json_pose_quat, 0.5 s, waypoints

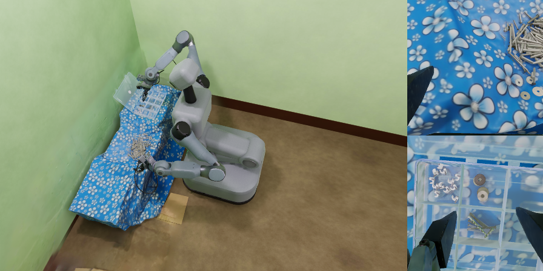R 490 -229 159, 33 6 -94, 17 -98 0, 61. L 303 335 119, 79 -21 -57, -28 -96 -3, 101. Camera -427 1140 1839, 17 -56 -81, -96 -29 0
{"right": {"position": [0.490, -0.229, 0.159], "rotation": [0.017, -0.982, -0.086, -0.170], "gripper": 0.061}, "left": {"position": [0.303, 0.335, 0.119], "rotation": [0.053, 0.877, -0.131, 0.460], "gripper": 0.101}}

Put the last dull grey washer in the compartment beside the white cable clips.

{"right": {"position": [0.479, -0.230, 0.194], "rotation": [0.016, -0.981, -0.087, -0.173], "gripper": 0.101}}
